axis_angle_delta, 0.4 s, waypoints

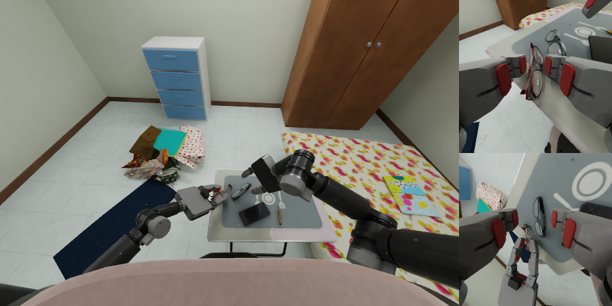R 497 -109 96, 32 26 -91, -77 -49 -41, 79. L 481 36 26, 53 -61 -59, -77 -63 -3, 46. Base. Camera 78 2 829, 65 -1 -76, -1 -100 0

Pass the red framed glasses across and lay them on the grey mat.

right position: 0.0 0.0 0.0; rotation: -0.34 -0.88 -0.32 0.1; gripper: 7.8
left position: -0.7 0.5 -0.4; rotation: -0.23 0.22 -0.95 2.3; gripper: 4.8
base: 0.0 0.0 0.0
